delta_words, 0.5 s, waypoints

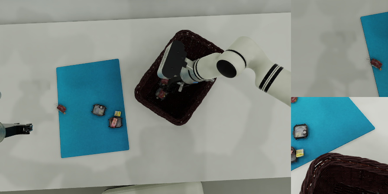R 68 825 277, -39 91 15, 35 0 94, 37. L -342 743 117, 1 97 26, 100 0 -4, 28. Camera 912, 0 96 26, 100 0 0

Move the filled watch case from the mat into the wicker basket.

R right 31 down 50 away 33 cw 2 close 11 L right 0 close 1
